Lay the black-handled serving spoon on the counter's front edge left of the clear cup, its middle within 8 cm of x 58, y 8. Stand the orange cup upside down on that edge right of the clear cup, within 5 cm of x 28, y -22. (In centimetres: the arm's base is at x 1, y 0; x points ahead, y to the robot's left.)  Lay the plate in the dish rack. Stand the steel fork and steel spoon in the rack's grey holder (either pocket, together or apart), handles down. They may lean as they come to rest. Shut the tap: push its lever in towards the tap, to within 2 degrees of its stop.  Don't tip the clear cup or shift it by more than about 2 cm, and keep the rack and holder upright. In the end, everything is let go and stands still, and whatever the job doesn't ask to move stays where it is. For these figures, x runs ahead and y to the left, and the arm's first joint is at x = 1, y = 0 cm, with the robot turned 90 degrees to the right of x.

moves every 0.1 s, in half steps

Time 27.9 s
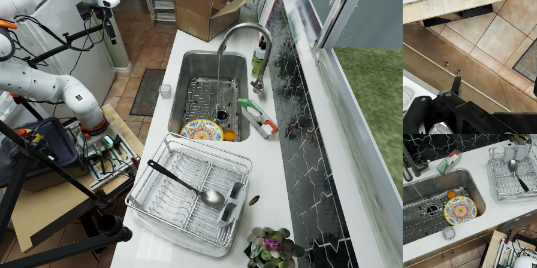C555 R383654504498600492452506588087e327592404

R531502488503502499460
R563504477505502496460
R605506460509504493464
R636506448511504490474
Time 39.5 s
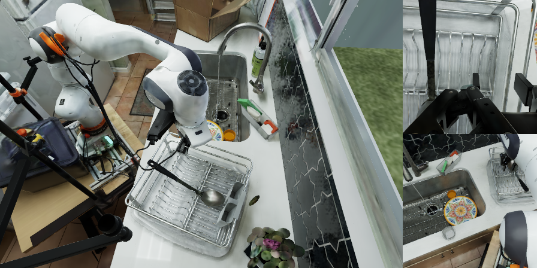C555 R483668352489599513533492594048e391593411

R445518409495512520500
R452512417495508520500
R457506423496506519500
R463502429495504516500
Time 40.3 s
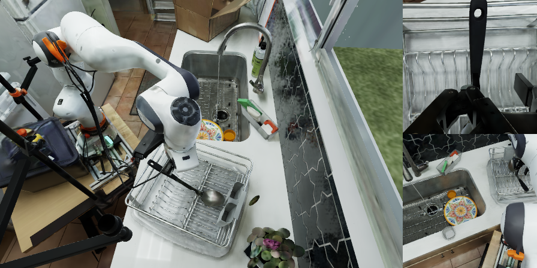C555 R472673337480597512542498591048e395596407

R487492464498498511500
R491490472499498509500
R494488475498498508500
R494488475499498506500
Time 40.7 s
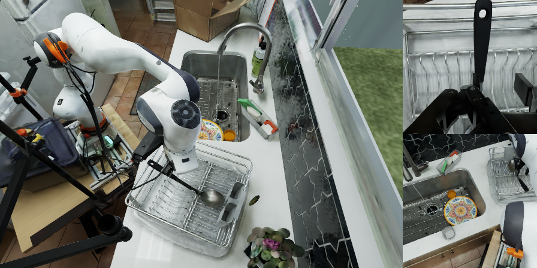C555 R471673336479597512543498590048e395596407

R494488475499498506500
R494490475499498506500
R494490475499498506500
R494490475499498506500
R494490475499498506500
R494490475499498506500
R496490476499498506500
R500492481
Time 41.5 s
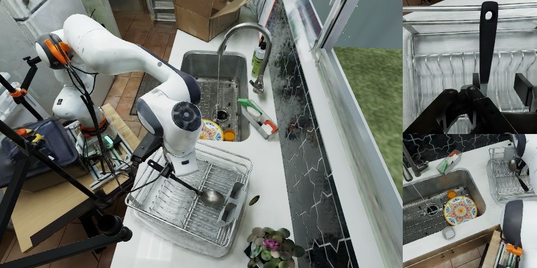C555 R470673334477597512542499591048e397597406

R502494489
R503494495
R502494497
R501492498
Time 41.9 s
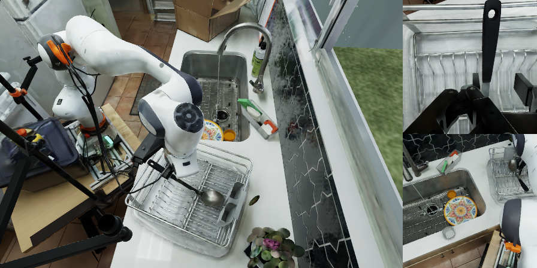C555 R470673333476596511542500591048e398598406

R501494498
R501494498
R501494498
R501494498
R501494498
R499496497
hold
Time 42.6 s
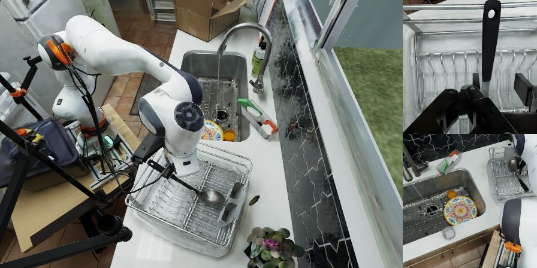C555 R470672333476596511542500591048e398598406

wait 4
R501522498
R501546498
R500562496
R503574495
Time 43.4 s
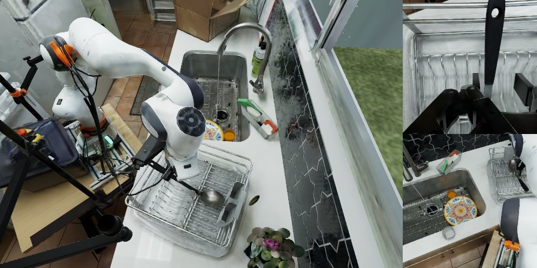C555 R470676333474596511542501591048e399599405

R505574496
R505566499500502493500
R508550502500502493500
R510540506501502491500
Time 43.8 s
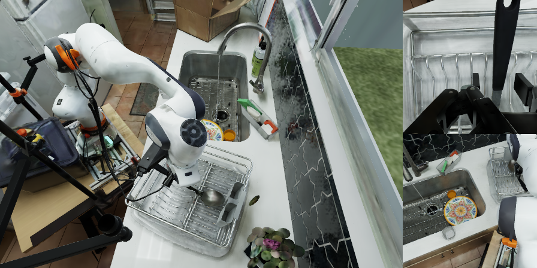C555 R469685331472595511542502591048e401600405

R511534509501502491500
R513532510502502489500
R513530510502502489500
R513530510502502489500
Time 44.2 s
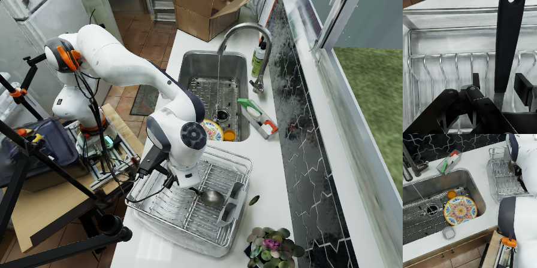C555 R469688331472596510542502591048e402601405

R513530510503502490500
R513532510503502490500
R514528508502502489500
R515524509502502489500
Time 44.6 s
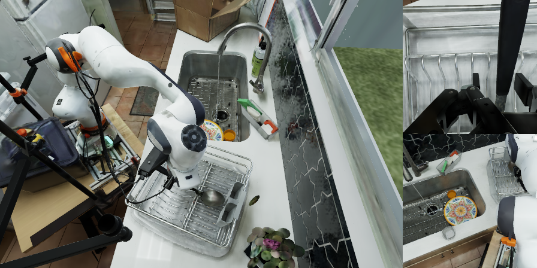C555 R469690331472595510541503591048e402601405

R514518511502502489500
R514514511502502489500
R514512511502502489500
R514512511503502490500
R514512511503502490500
R514512511503504490500
R513512510503504490500
R513512510503504490500
R514512511503504490500
R513512513503502490500
R513512513503502490500
R513512513503502490500
R513512513502502489500
R514512511502502489500
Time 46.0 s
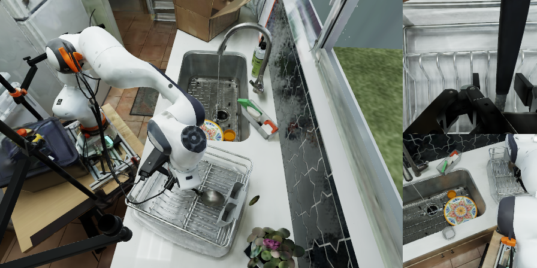C555 R469691331473596510541502591048e402601405

R510510511502502492500
R508506510502502492500
R508504510502504492500
R508504510502504492500
R508504510502502492500
R507504509501502494500
R508504510501502494500
R507504509501502494500
R507504509501502494500
R507504509501502494500
R507504509501502494460
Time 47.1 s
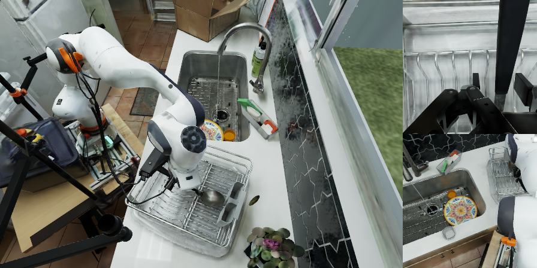C555 R470692331473596510541502591046e402601405

R507504509501502494460
R507504509501502494460
R503502507501502494466
R500498507500502496476
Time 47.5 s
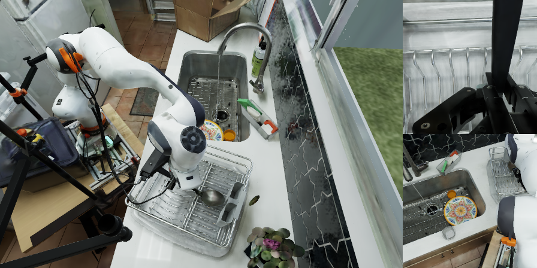C555 R470692331475596511542501591017e402601405

R499498506502502497483
R499498506502502497483
R499498506501502498483
R499498506
R499498506
R499498506
R499498506
R499498506
R500498504
